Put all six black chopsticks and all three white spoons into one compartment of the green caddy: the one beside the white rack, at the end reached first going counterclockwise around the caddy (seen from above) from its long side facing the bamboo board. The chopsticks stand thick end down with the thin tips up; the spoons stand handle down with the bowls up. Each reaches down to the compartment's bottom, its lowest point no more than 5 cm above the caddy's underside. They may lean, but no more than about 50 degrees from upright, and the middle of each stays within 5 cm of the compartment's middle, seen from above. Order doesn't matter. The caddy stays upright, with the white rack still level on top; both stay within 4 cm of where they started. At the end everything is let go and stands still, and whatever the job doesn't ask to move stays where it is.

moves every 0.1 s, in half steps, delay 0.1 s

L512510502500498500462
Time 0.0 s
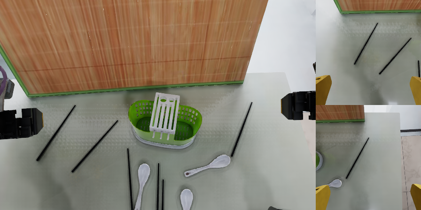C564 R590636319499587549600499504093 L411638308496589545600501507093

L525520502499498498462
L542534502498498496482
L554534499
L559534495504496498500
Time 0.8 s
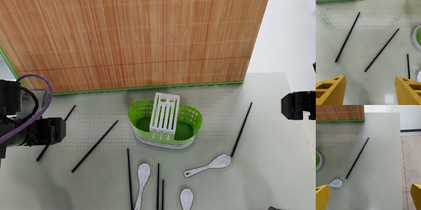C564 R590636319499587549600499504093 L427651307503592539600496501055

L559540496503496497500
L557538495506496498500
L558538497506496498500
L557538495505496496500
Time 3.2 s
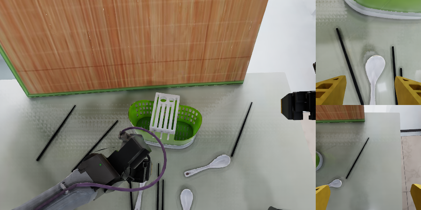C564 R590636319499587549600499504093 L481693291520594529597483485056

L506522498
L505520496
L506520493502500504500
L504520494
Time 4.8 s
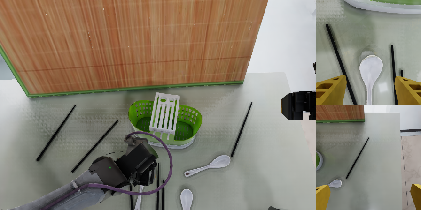C564 R590636319499587549600499504093 L484697290519594529598485485056

L522530510503504497500
L522528510503502497500
L518526512504502494500
L515520511504502494500
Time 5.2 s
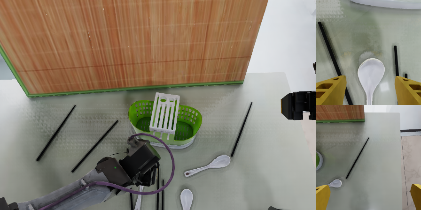C564 R590636319499587549600499504093 L485702290518594528598486484056

L513524510
L510524509
L508514508
L508510508501502497500
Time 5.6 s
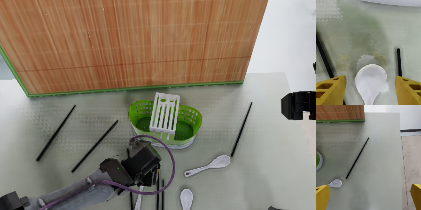C564 R590636319499587549600499504093 L485707291518594528598486484056

L508510508
L507514506
L505514507
L504510505
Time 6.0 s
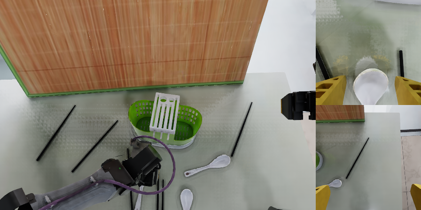C564 R590636319499587549600499504093 L486709291518594528598486484056

L505506507
L504502505
L504500505
L502500504
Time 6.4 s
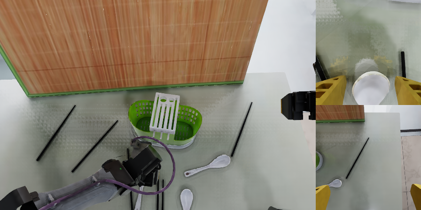C564 R590636319499587549600499504093 L486710291518594529598486484056

L502498504
L502498504
L503498503
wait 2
L503500501500502500460
L503500501498500501460
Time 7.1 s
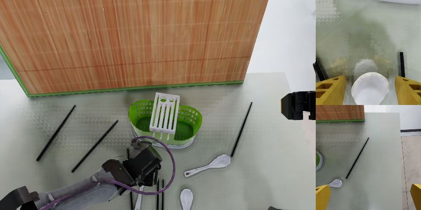C564 R590636319499587549600499504093 L486710292519594529598485483046

L502500499498500501463
L502500499498500501464
L503500501498500501464
hold
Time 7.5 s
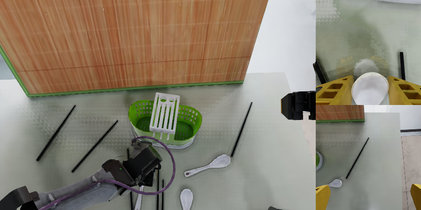C564 R590636319499587549600499504093 L486710292519594529597486483037

hold
hold
hold
L490486487494498501490
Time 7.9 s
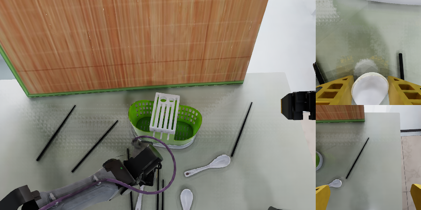C564 R590636319499587549600499504093 L487710292519594529597486483037

L483472475487496501490
L475454467482500488490
L473436466479504472490
L469414494493506457490
L465414509503510455490
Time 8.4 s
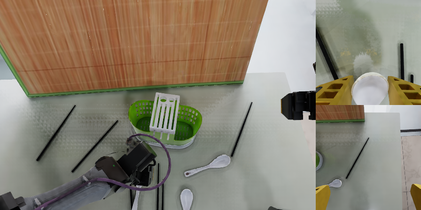C564 R590636319499587549600499504093 L484704290524594522597479485037

L468418518512514458490
L482416525520518459490
L494408531528518460490
L500400537535518459490
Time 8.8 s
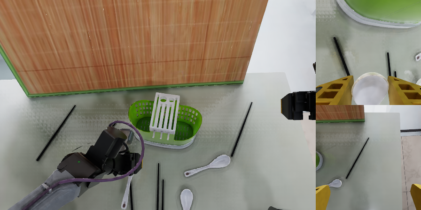C564 R590636319499587549600499504093 L477692296543586528590461483037

L506388545541516459490
L511376552547514458490
L513364555551512457490
L515350561557510456490
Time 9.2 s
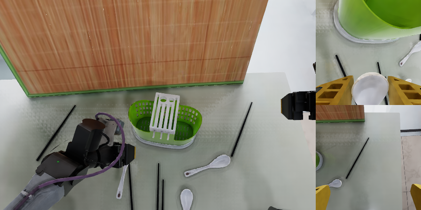C564 R590636319499587549600499504093 L475681303556574537583450475037

L514336564561508454490
L516362548550508464490
L515358546552508465490
L513352547553508462490
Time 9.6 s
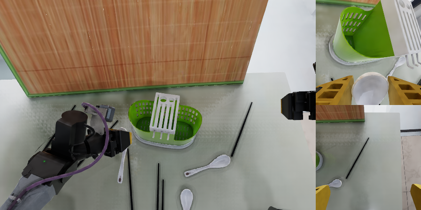C564 R590636319499587549600499504093 L475668311566558548575443466037

L507334553558506458490
L508356540551506465490
L512352538552508465490
L515350539554510464490
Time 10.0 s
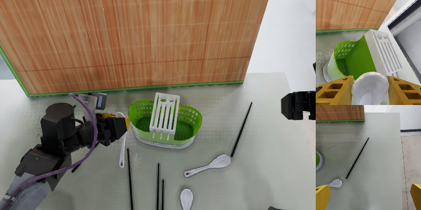C564 R590636319499587549600499504093 L475655318573540556567441456037

L513352551559510464490
L515358557561512465490
L523380553563514473490
L527396547560512479490
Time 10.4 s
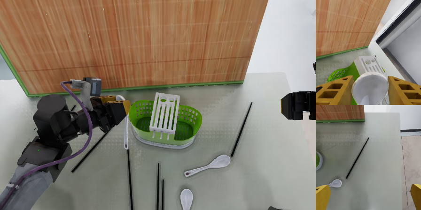C564 R590636319499587549600499504093 L476644327578521559558442443037

L521406528554510484490
L523414518552510489490
L524420511551508491490
L524430511550508494490
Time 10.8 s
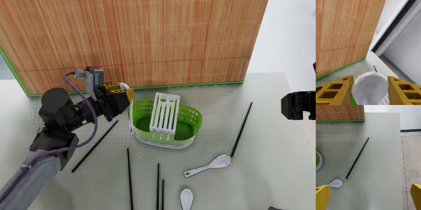C564 R590636319499587549600499504093 L479641334580508559554449433037

L521438504544508496490
L522440500542506497490
L522442495541506500490
L523446497541506500490
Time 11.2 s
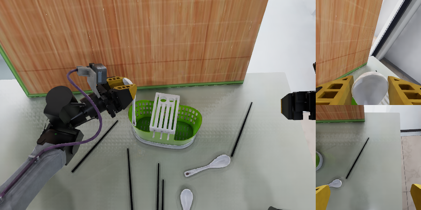C564 R590636319499587549600499504093 L481641337581503559554456428037

L522450500539504501490
L520454500539504501490
L516448497537502500490
L510446493532502497490
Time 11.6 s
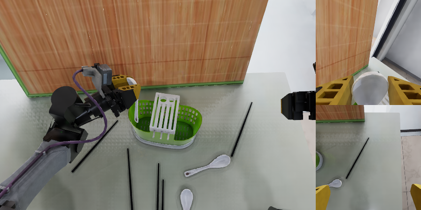C564 R590636319499587549600499504093 L483642338582500557553464424037

L508444492526502495490
L507446491524502494490
L507448491522502495490
L507450491520502496490
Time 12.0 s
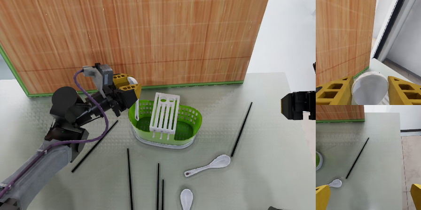C564 R590636319499587549600499504093 L483641338582498557553467422037

L506456493518502497490
L503464492514500496490
L501476493510500498490
L499486494
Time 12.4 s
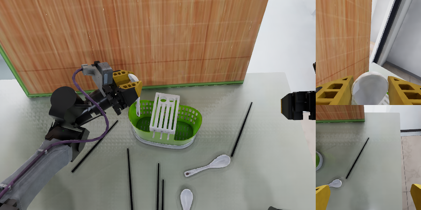C564 R590636319499587549600499504093 L484636338583493556552472419037

L498490496
L497492497
L497494497
L498494496
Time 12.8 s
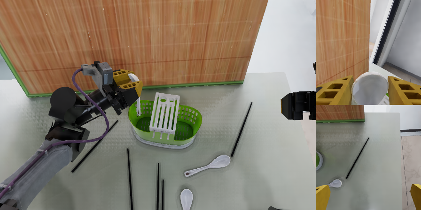C564 R590636319499587549600499504093 L484635338583492555552473419037

hold
hold
L499506503
L499506503
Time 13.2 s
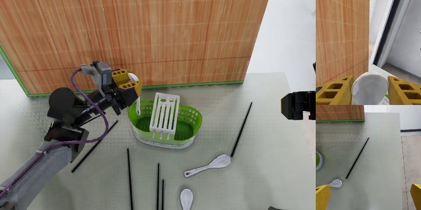C564 R590636319499587549600499504093 L484634337583491555552474418037

L499506503
L499506503
L499506503
L499506503
L499506503
L499506503
L499506503
L499506503
L498514501502500499490
L500522500504500498490
L500540500507500497490
L500564500506500498490
L499588503
L499592503
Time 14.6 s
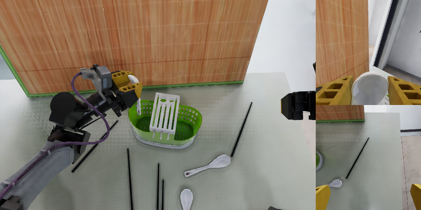C564 R590636319499587549600499504093 L484637337583488555551477417037

L498588501
L499590498500500500490
L498588496496500500490
L498578496
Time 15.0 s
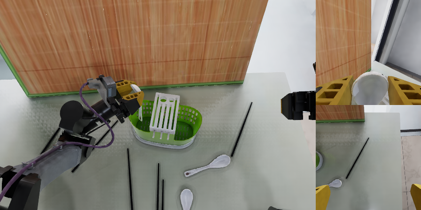C564 R590636319499587549600499504093 L484651338583489555552476418037

L498558496
L498552494498500501490
L498548494
L498552494
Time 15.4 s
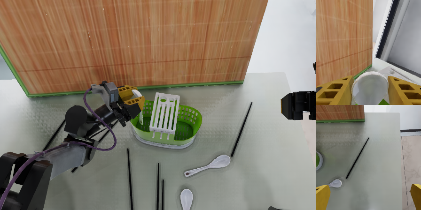C564 R590636319499587549600499504093 L485657338583489555552476418037

L498552494494500501490
L497550493492500501490
L497546493494500501490
L497546493494500501490
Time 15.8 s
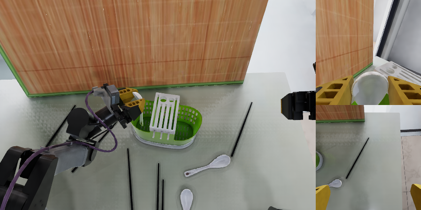C564 R590636319499587549600499504093 L485661338583490555552476418037

L498550494492500501490
L497546493492500501490
L497538493492500501490
L497534493494500501490
